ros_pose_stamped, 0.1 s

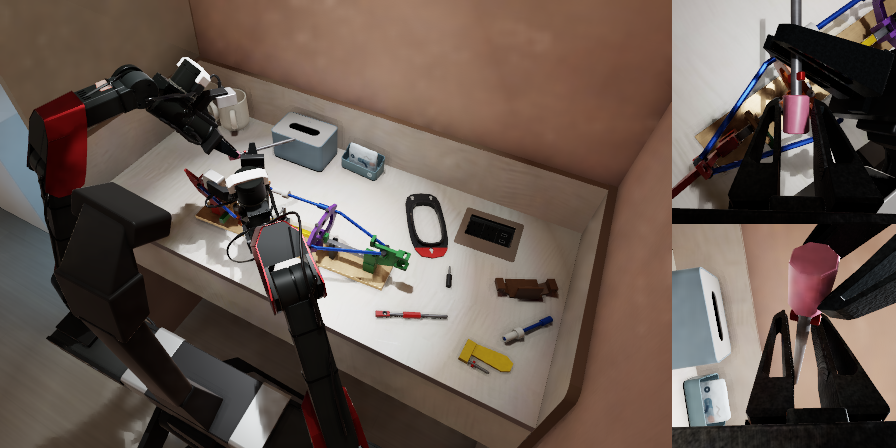R 395 143 210, 77 63 10, -2 -12 99, 13. L 358 163 219, 46 -40 -79, -49 -86 15, 16. Camera -192 -428 854, 57 35 -74, 52 -85 0
right_pose: {position: {x: 0.3948, y: 0.1431, z: 0.2100}, orientation: {x: 0.311, y: 0.596, z: 0.682, w: 0.290}}
right_gripper: {position: 0.0125}
left_pose: {position: {x: 0.3582, y: 0.1634, z: 0.2189}, orientation: {x: 0.920, y: -0.222, z: 0.287, w: 0.149}}
left_gripper: {position: 0.0164}

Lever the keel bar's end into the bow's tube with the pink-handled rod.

right_pose: {position: {x: 0.3950, y: 0.1432, z: 0.2096}, orientation: {x: 0.311, y: 0.596, z: 0.682, w: 0.290}}
right_gripper: {position: 0.0000}
left_pose: {position: {x: 0.3583, y: 0.1633, z: 0.2193}, orientation: {x: 0.920, y: -0.222, z: 0.287, w: 0.149}}
left_gripper: {position: 0.0000}
